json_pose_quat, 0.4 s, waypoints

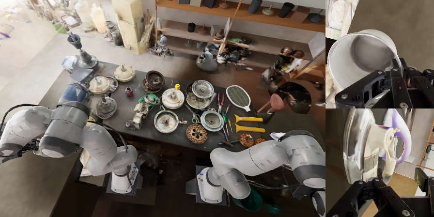R 76 -875 163, 83 -27 -49, 51 1 86, 55. L 36 835 226, 4 -10 -99, -33 94 -11, 6. Camera -139 45 1180, 50 3 -87, 9 -100 2
{"right": {"position": [0.076, -0.875, 0.163], "rotation": [0.433, 0.654, 0.562, 0.264], "gripper": 0.055}, "left": {"position": [0.036, 0.835, 0.226], "rotation": [0.011, -0.170, 0.984, -0.054], "gripper": 0.006}}

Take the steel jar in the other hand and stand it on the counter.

{"right": {"rotation": [0.433, 0.654, 0.561, 0.264], "gripper": 0.054}, "left": {"position": [0.030, 0.842, 0.167], "rotation": [0.010, -0.171, 0.984, -0.052], "gripper": 0.000}}
